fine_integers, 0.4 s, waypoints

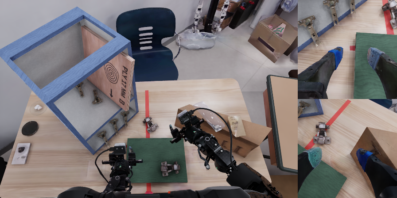R 350 -122 146, 70 41 -58, 54 -84 6, 57. L 263 111 70, 83 0 -56, 1 -100 2, 41. Camera -2 1 925, 52 0 -85, -2 -100 -1
35047,-12208,14632,-25102,-7705,-13104,5670,26348,11129,6971,27653,299,14740,4077

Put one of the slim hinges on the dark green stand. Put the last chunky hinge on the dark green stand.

38876,-1397,5550,-26342,-8450,-9516,5610,29944,19749,5309,28946,6559,15172,4154
